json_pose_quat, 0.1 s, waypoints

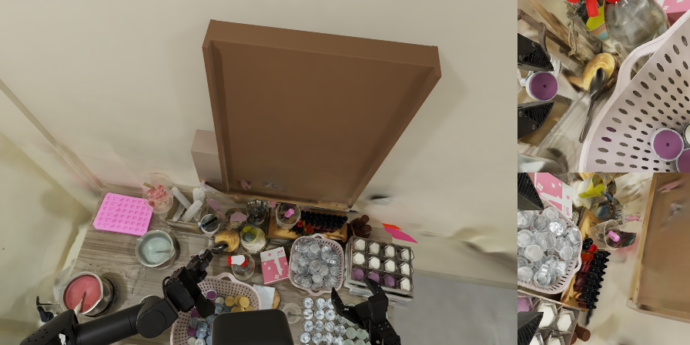R 277 -315 238, 80 25 -54, 29 -96 -1, 108. L 370 166 152, 64 -13 -76, -35 83 -43, 38. Camera 62 -4 1375, 47 -2 -88, 0 -100 2
{"right": {"position": [0.277, -0.315, 0.238], "rotation": [0.075, -0.868, -0.126, -0.474], "gripper": 0.108}, "left": {"position": [0.370, 0.166, 0.152], "rotation": [0.313, -0.247, 0.904, -0.154], "gripper": 0.038}}

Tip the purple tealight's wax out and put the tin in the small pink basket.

{"left": {"position": [0.398, 0.164, 0.119], "rotation": [0.327, -0.014, 0.944, -0.041], "gripper": 0.033}}
